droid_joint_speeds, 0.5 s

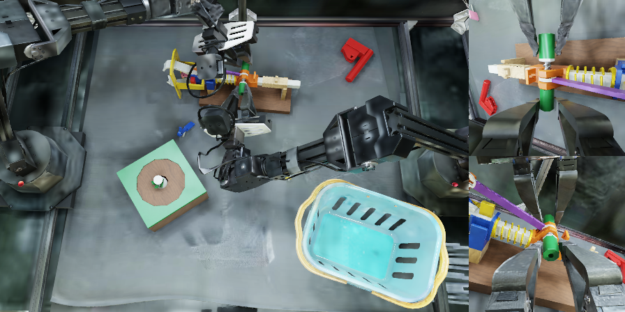R joints 5 50 -7 96 -99 -72, 172 -3 94, 100 -7 3, -8 -90 44, 16. L joints 35 24 -2 -26 50 145, 242 -9 98, -10 -46 -88, 10 87 -47, 16. Camera -248 -5 862, 32 2 -95, 2 -100 -2

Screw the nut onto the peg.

[0.00, -0.02, 0.04, 0.00, 0.01, 1.19, 1.00, 0.00, 0.00, 0.00, 0.00, 0.00, 0.00, 1.00]
